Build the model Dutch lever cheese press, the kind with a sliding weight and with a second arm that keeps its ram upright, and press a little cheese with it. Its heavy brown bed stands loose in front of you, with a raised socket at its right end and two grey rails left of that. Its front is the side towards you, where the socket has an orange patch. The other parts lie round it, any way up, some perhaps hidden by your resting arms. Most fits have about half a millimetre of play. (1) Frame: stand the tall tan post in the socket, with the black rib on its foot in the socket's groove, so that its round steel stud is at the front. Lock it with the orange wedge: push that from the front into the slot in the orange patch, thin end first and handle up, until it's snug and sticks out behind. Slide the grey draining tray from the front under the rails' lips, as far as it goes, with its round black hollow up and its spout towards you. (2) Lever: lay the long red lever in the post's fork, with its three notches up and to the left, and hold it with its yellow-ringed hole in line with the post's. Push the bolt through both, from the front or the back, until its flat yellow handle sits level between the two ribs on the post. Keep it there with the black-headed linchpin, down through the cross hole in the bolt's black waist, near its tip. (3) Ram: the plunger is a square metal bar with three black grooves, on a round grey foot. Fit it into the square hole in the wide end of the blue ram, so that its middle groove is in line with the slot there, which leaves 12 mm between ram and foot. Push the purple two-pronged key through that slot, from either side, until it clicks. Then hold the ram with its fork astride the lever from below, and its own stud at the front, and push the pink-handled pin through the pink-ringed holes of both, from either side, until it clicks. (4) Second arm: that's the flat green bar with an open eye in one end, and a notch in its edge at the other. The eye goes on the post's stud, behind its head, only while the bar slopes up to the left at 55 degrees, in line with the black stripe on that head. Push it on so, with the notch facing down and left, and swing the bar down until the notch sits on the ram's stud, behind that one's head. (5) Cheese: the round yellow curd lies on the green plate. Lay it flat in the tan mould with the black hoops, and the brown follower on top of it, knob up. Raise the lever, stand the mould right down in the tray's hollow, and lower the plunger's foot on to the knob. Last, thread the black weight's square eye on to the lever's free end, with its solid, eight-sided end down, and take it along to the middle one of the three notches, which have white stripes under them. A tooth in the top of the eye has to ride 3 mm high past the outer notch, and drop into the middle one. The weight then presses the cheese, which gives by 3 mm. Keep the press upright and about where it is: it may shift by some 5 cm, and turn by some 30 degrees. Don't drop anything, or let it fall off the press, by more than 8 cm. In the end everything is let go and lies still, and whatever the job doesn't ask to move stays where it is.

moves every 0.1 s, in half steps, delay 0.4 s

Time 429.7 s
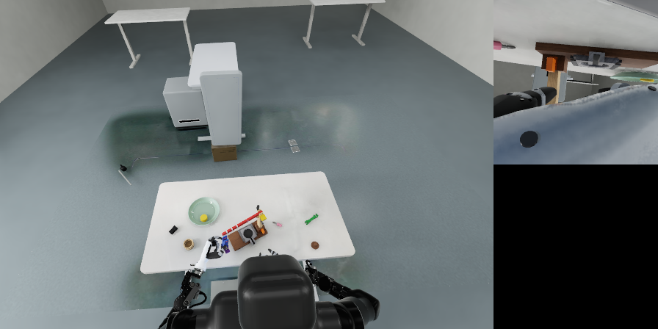C549 R517781347469541586409513461042e607739281 L464760350592483535464497593026e412741249

R527492518504504494500 L475486506502496502490e498498494
R525494518502504494500 L475488506504498504490e500498494
R525492518502504496500 L477488506504498502490
R525492518504502496500 L477488506502496502490
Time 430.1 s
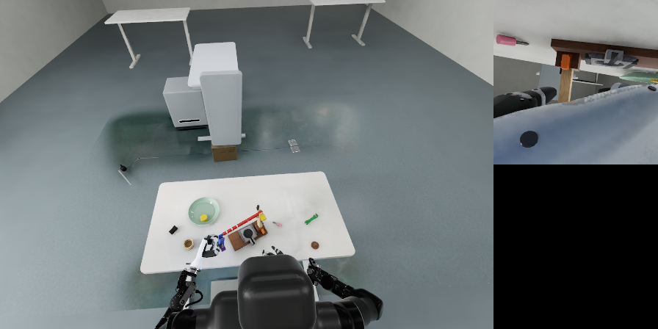C549 R521780350472540587408516463042e609737281 L460758351592484536463495593026e411740249

R525492518504502496500 L475488506502496502490
R525492518504504494500 L475488508504498504490
R525492518504504494500 L475488508504498504490
R525492518504504496500 L473486510504496502490
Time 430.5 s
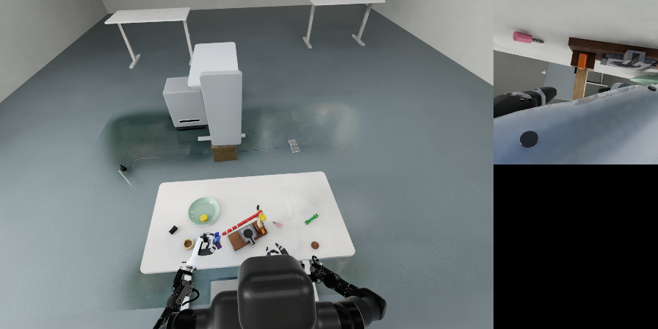C549 R526779353476539589408520466042e611735281 L454755352591485538461491592026e410739248

R525492520502504496500 L475486510504496502490
R525492520502504496500 L475486510504498504490
R525492520504502494500 L473486510504498504490
R525492518504502494500 L473486510504496504490e504504498
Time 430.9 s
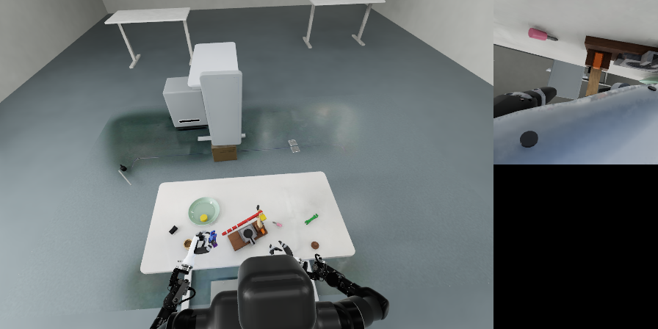C549 R531778356479538590408524469042e613733281 L449752354591487540459488590026e408737248

R525492520504504496500 L475486508504496502490e506506496
R525492520504504496500 L481492507502496500490
R525492520504504496500 L477490510504496502490
R525492520504504496500 L473488512504496504490
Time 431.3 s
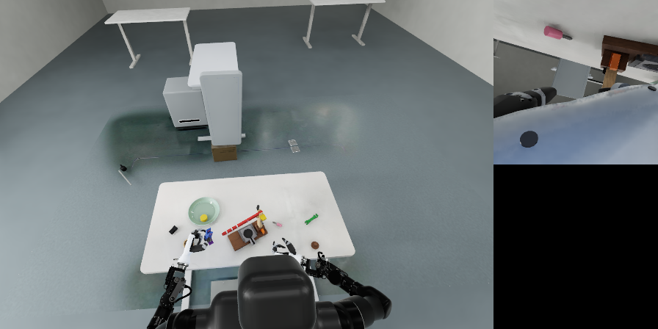C549 R535777359482537591408527471042e614731282 L445750355590488541457485589026e406736248

R525492518502502494500 L473486512506496504490
R527492520502502494500 L475488512506496504490
R527492520504504496500 L475488512504496504490
R525492520504504496500 L475486512504496504490
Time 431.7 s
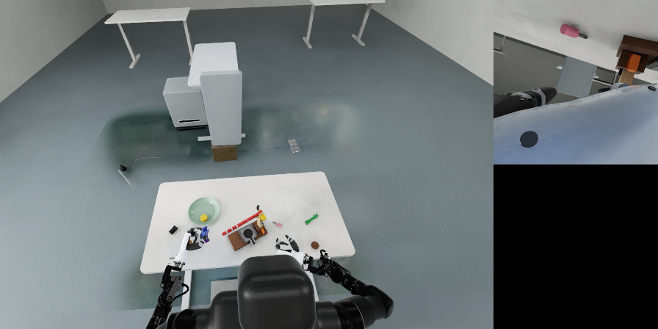C549 R540776363486535593408531475042e615729282 L440748357589490544455482587026e407737249

R525492520504504494500 L475486512504496504490e506506504
R525490520504504494500 L475488512506494504490e508508507
R525492518504504496500 L481492513506494502490
R525492520504504496500 L481492515506496504490
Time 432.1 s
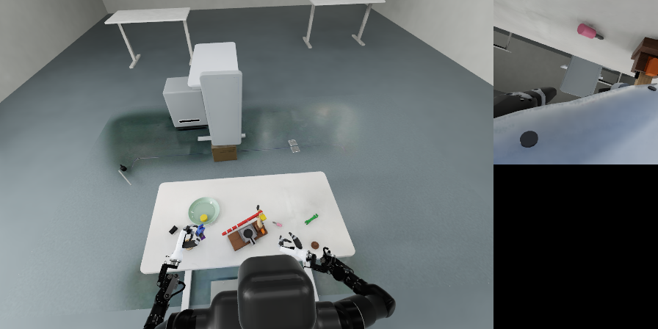C549 R545775367489534593409534477042e616728283 L435745360589491546454477586026e406736250

R525492520504502494500 L479488514506496504490
R525492520504502494500 L477488514506494504490
R525492520502504496500 L477488514506494504490
R523490520502504496500 L479488514506496504490
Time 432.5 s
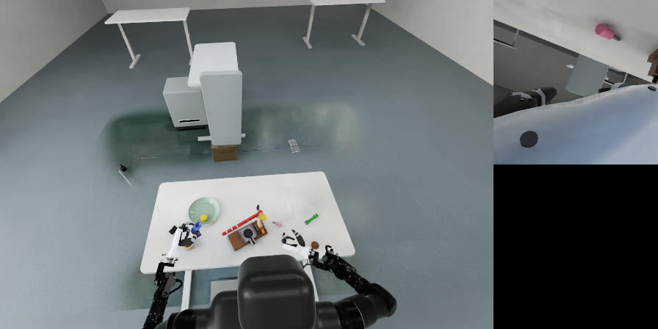C549 R550774370493532594409537480042e617726283 L430744362587493548451473583026e406736251

R525490520504504496500 L477488514506496506490
R525492520504504494500 L485492515506494506490e511512511
R525492520504502494500 L493496516506494504490e517516511
R525490520504502496500 L501502514504496500490
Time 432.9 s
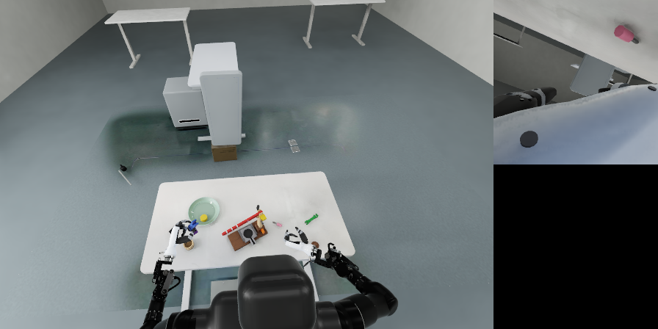C549 R554773374496530595410540483042e618725284 L426742364586494551450469581026e406737253

R525492520504504496500 L499500514506496502490
R523492520504504494500 L499498514506496504490
R523490520504504494500 L499500514506496504490
R525490520504504496500 L497500514506496502490
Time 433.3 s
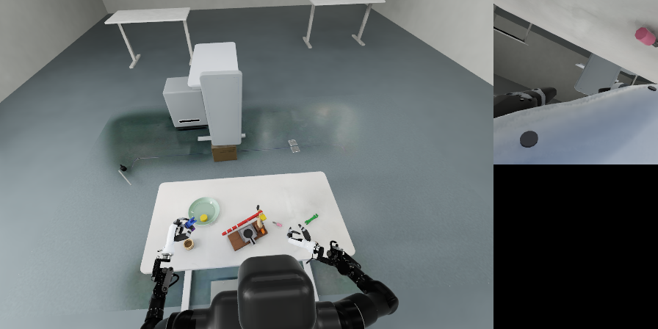C549 R559772377499528596411544486042e618724285 L423741367584496554448464577026e407738255

R525492520504502496500 L499500514504496502490
R525492520504502494500 L501498508
R525490520504504494500 L500498504
R523490520502504496500 Le512508501
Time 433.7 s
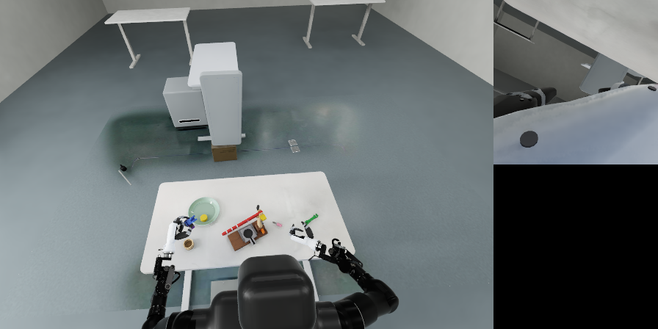C549 R563771380502526596412546489042e618724285 L423741369583497556448459575026e408739257

R525492520502504496500 Le512510501
R524490522504504496500
R523490520504502494500
R523490520504502494500
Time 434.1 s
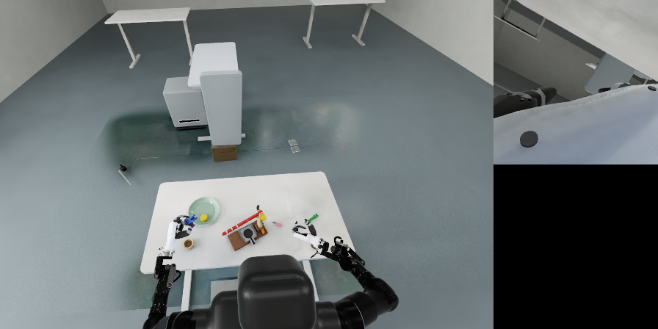C549 R568770384505524597414550492042e618723287 L423741371582497557447457573026e409740259

R523490520504504496500
R523492520504504496500
R521492520504502496500
R521490520504502496500e499490514
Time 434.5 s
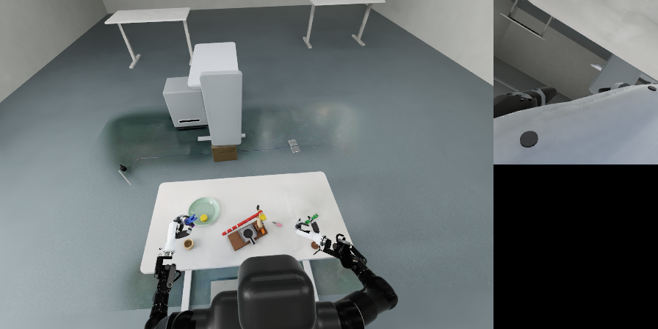C549 R573769388508522597415553495042e618722288 L423741371582497557447458573026e410741259

R521492520504504496500
R522488522504504496500
R519490517502502496500
R515492515502502496500
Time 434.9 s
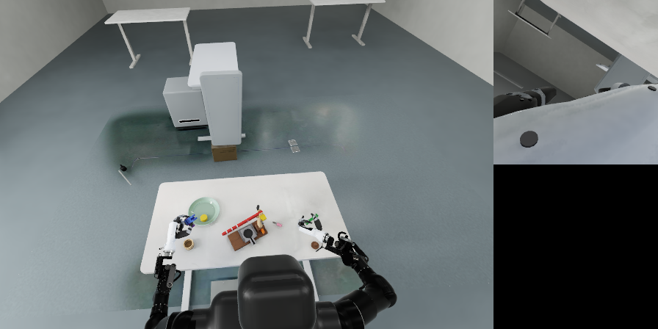C549 R578769391511519597417555498042e618722289 L423741371582497557447458573026e410741259

R513492513
R511494511504502498500
R509494511 Le510506499
R507496511502500498500 Le510508499
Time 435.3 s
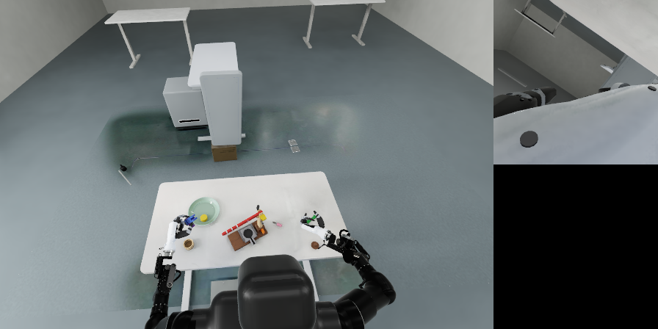C549 R582767395514517598418558502042e617721291 L423741371582497557447458573026e410741259

R507496511 L504502500
R507496509502502498500
R507494509
R506496506
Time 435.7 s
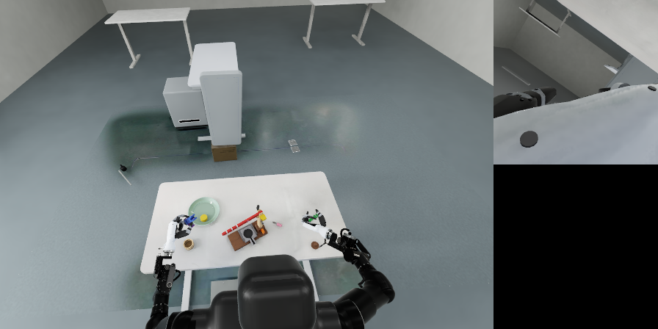C549 R585767397516515598419559504042e617721292 L422741371582497557447457573026e411741259

R505494508
R504496506502500498500
R504496506
R506496506
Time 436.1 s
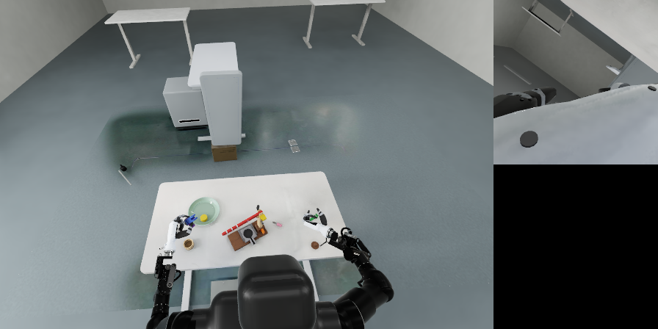C549 R587767398517515598420560505042e616721293 L423741371582497557447458573026e411742259

R506496506502502498500
R504496506
R504496506
R506496506
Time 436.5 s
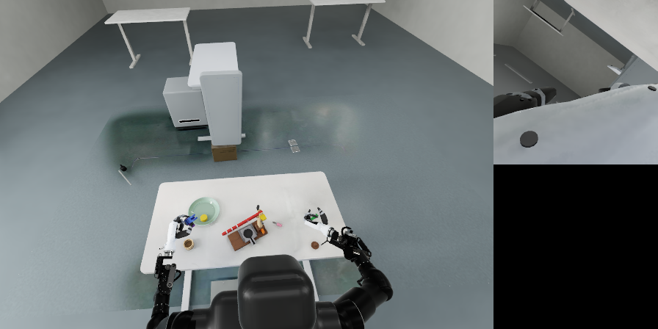C549 R588766399517514598420560505042e616721294 L423741371582497557447458573026e411742259

R504496506
R502496506502500498500
R502496504502500498495
R500498502500500500495
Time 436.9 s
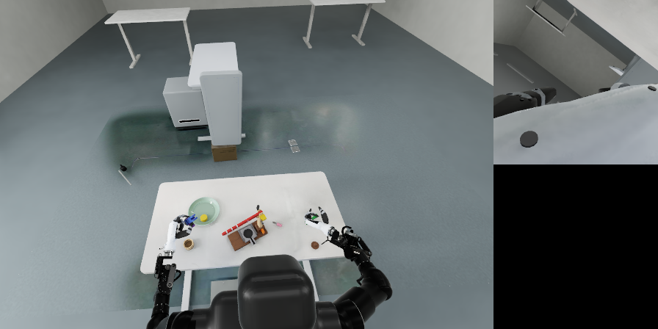C549 R589766400518513597421561507042e616720294 L423741371582497557447458573026e412742259

hold
hold
hold
hold
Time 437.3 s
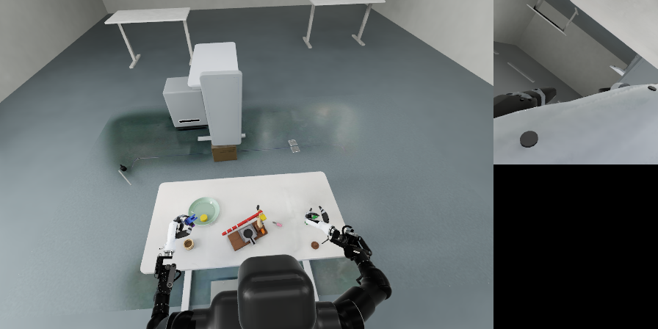C549 R590766401518512598421562507042e615720295 L423741371582497557447458573026e412742259

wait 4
R496500500500498498500e500500502
R482506499501494492500e498498506
R462512497499486484500e495498512
R442514498500478478500e491496519
R428518495502472474500e488494525
R416520492504464468500e484492529
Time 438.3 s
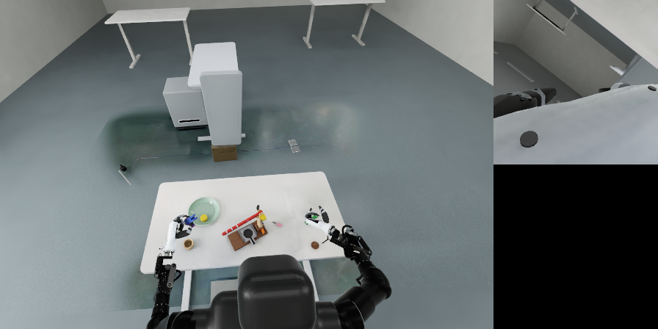C549 R589766401518512598422563506042e615720295 L423741371582497557447458573026e412742259

R411522489507460460500e481490535
R405522487509454457500e479486537
R405520483512450453500e477482540
R409520481516446449500e475478542
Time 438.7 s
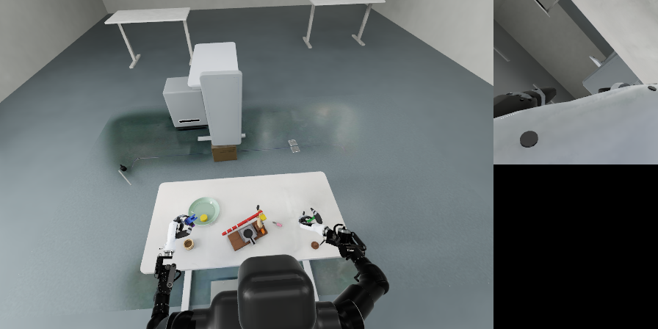C549 R577771399502511599435576493042e614719299 L423741371582497557447458573026e412742259

R417516480520442445500e473474542
R425514478522440443500e471470542
R435512479526438442500e469464542
R447508482529436440500e467460540
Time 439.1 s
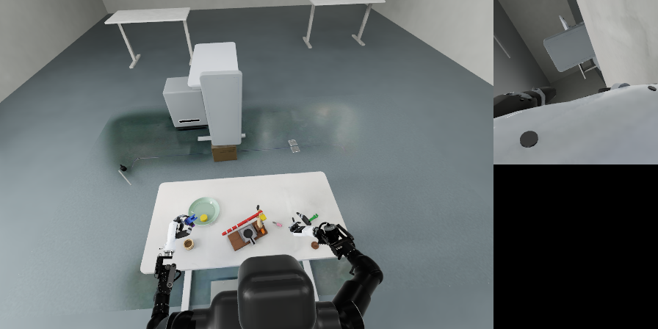C549 R559779394472510595471594482042e609716306 L423741371582497557447458573026e412742259

R457502487530434442500e465458538
R469498492532434442500e465456536
R480494495532434442500e466454532
R488488499532436444500e466452528
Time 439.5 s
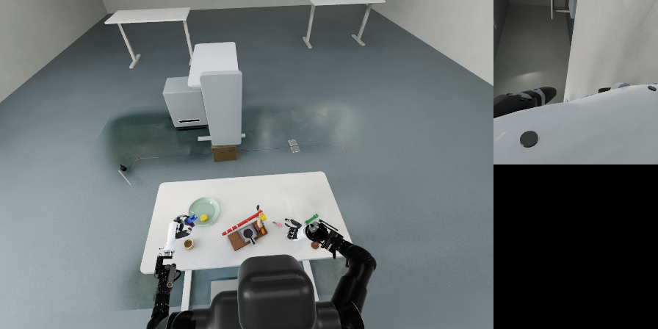C549 R547786387438517577521598495042e604710315 L423741371582497557447458573026e412742259

R496486504530438446500e466452524
R504484504528440450500e466452520
R510480507526444452500e469452516
R513478509523448456500e471456512
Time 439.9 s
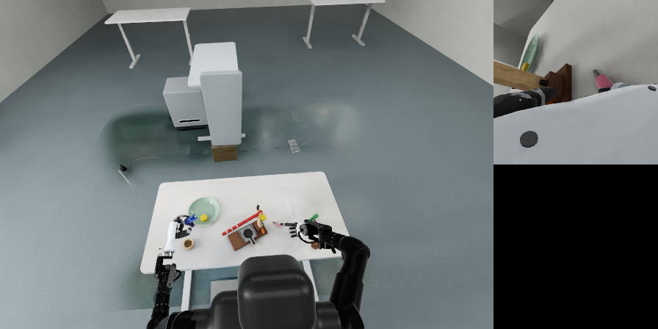C549 R545789384419536546554577534042e597701321 L423741371582497557447458573026e412742259

R515478511519454459500e473460508
R517478509517460463500e475464506
R515480509512466469500e480468504
R514482507510472477500e484474503
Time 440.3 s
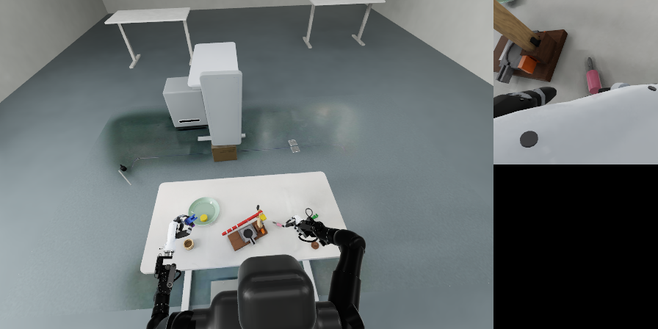C549 R550787385423560521555545571042e591692325 L423741371582497557447458573026e412742259

R510486505507480482500e488482501
R504492502505490490500e492490501
Re496496500
hold
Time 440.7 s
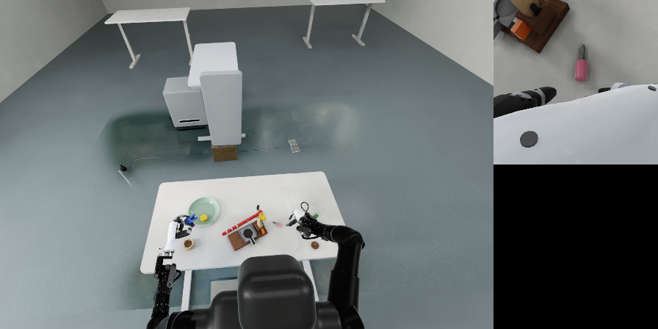C549 R555783387437577509542524588042e586685326 L423741371582497557447458573026e412742259

hold
hold
hold
R490520501
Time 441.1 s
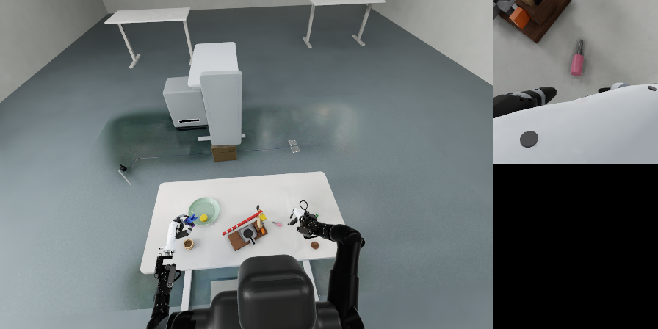C549 R557782388441581508537518591042e584683326 L423741371582497557447458573026e412742259

R482536503
R486532497
R488528497
R488528501
R486530497
R490524497
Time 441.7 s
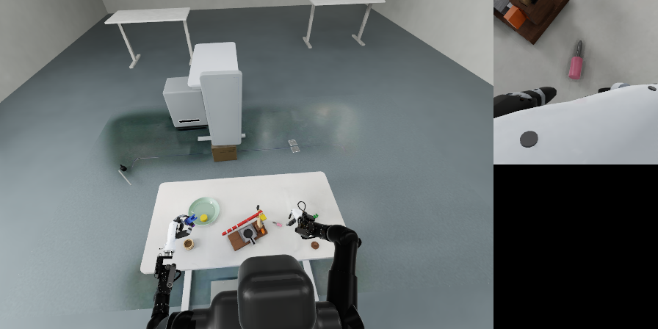C549 R554785389441581508537518591042e583686327 L423741371582497557447458573026e412742259

R492518499
R492516499
R492514499
R492514499
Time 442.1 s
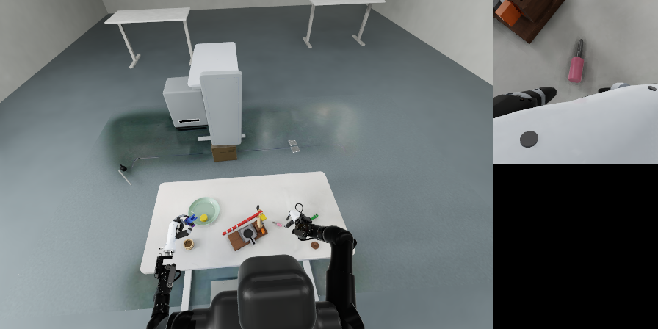C549 R552790389441581507537518591042e580690328 L423741371582497557447458573026e412742259

R492514499
R494512500
R498506500
hold
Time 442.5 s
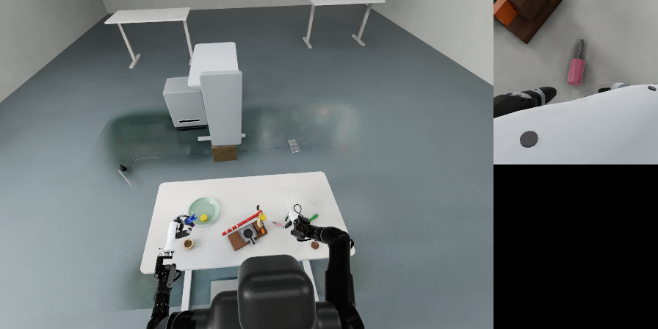C549 R551793389441581507537518591042e579693329 L423741371582497557447458573026e412742259

hold
hold
R488518499
R476534500
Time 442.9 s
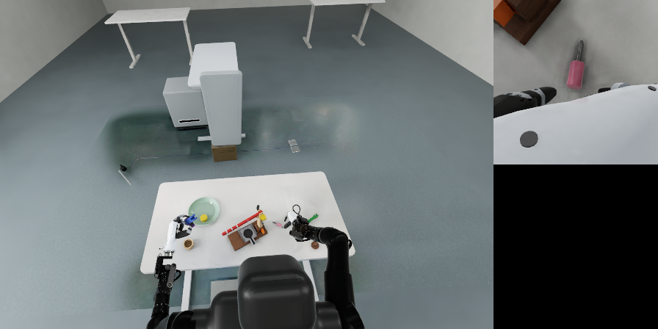C549 R550794389441581508537518591042e578695329 L423741371582497557447458573026e412742259

R478532496
R486522497
R492512501498500500484
R492510499498500500484
R496506500500500500489
R498504498500500500495
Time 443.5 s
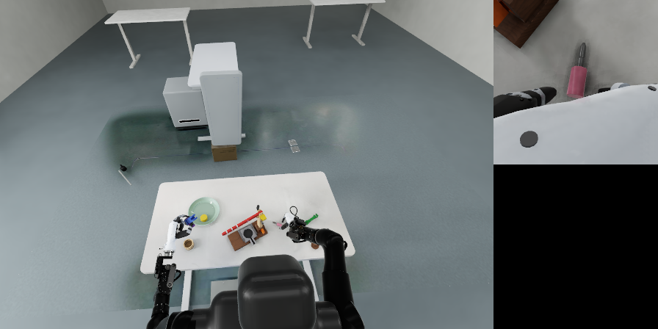C549 R546799390441581508537518591042e575699329 L423741371582497557447458573026e412742259

R500502500500500500481
R500502500500500500483
R500500500500500500489
R500500498500500500489
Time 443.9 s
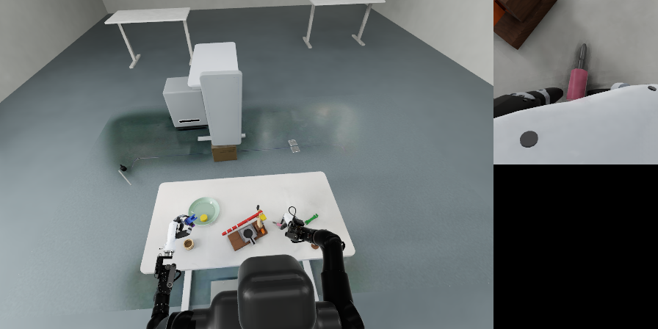C549 R545800390441581507537519591021e574701329 L423741371582497557447458573026e412742259

R500500500500500500489
R500488500
R500476500
R502462504
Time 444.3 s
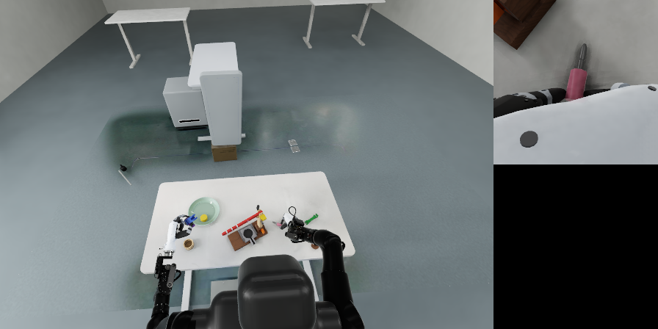C549 R545800390441581507537519591015e574701329 L423741371582497557447458573026e412742259

R502454506
R502468506
R502484506
R502496502
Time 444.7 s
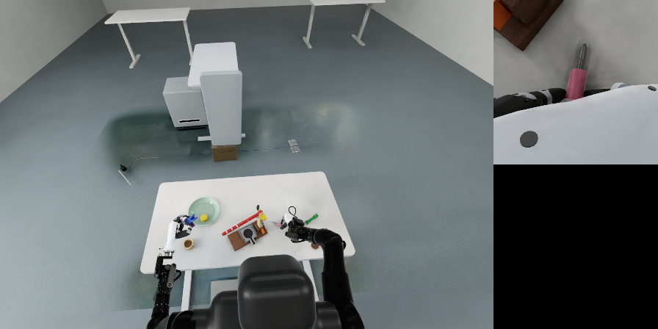C549 R545798389441581506536520591015e574698329 L423741371582497557447458573026e412742259

R502498502
R502498502
R502498502
hold
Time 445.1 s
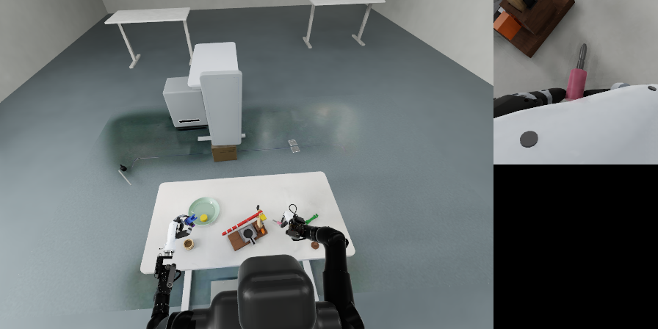C549 R545793389441581506536519591015e575694329 L423741371582497557447458573026e412742259

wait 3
L506490496
L510480495
L512474495
L510474495
L513474493
L508482495
L508484495
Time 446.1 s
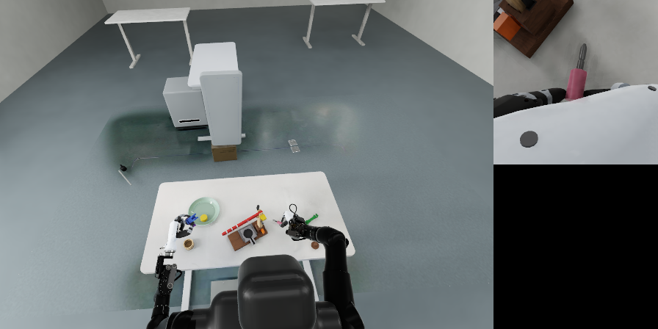C549 R545793390441581507537519591015e575694329 L425739371582496557447458574026e411742258

L513480493
L517478491
L517480489
L517480491
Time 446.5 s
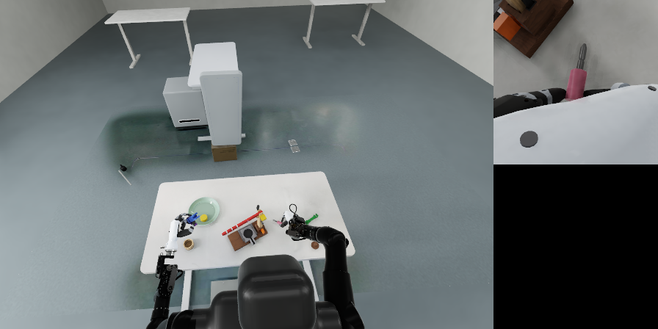C549 R545793390441581507537519591015e575694329 L427734370582496557447458574026e411741256

L517480491
L517478491
L515482491
L517484491498500502490
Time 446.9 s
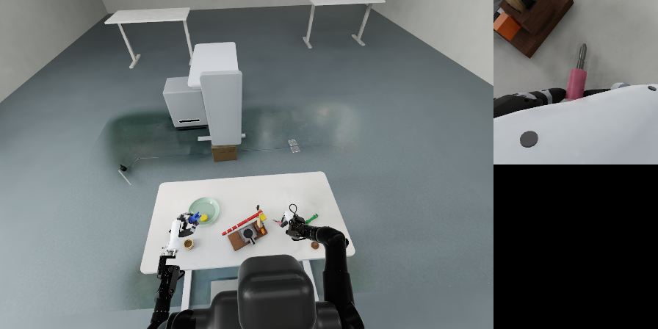C549 R545793390441581507537519591015e575694329 L431730368582496557447458573026e411741253

L519486489496502502490
L523484488496504502490
L523488488494504502490
L523486488494504502490
